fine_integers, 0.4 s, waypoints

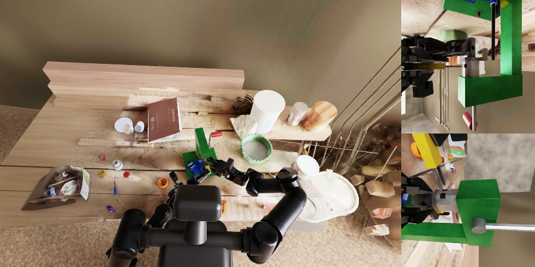R 454 -36 156, 48 88 -4, 88 -48 -1, 20. L 361 -44 199, 71 -70 0, 0 0 100, 12. Camera -110 -7 1276, 56 0 -83, 4 -100 2
45430,-3567,15552,-16067,-9502,-15333,1997,36115,-4395,19884,14777,6156,6212,1205

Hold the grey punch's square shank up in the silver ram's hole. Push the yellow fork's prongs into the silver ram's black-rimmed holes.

45417,-3574,15559,-16039,-9471,-15343,528,36715,-4372,19884,14772,6146,6214,0
